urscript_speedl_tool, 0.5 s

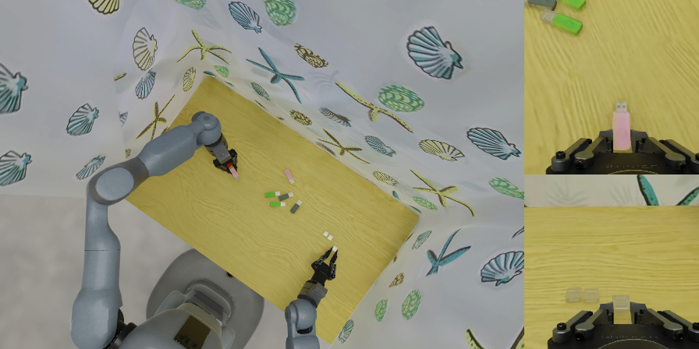R 269 1429 -139, 49 57 66, 80 0 -60, 18. L -115 1431 163, 22 91 -36, -85 0 -53, 19. Camera 1451, 0 99 11, 100 0 0

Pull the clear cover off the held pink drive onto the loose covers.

speedl(in_tool([-0.013, 0.007, 0.015, -0.07, 0.00, 0.06]), a=5) # right
rq_move(255) # right
speedl(in_tool([-0.007, -0.002, 0.011, 0.02, 0.00, -0.03]), a=5) # left
rq_move(255) # left
